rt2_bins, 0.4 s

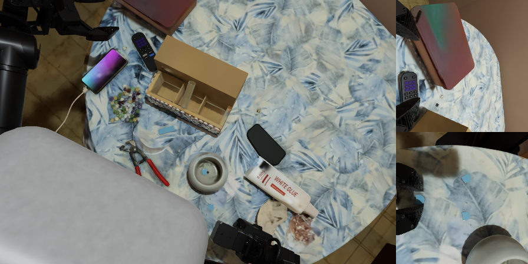R 166 -194 13, -8 25 -97, 95 30 0, 25. L 383 456 140, 77 -29 -57, -36 -93 -1, 92. Camera 187 -37 917, 13 12 -98, 67 -74 0

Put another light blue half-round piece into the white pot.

0 128 129 128 128 128 128 240 128 128 128 128 128 128 0
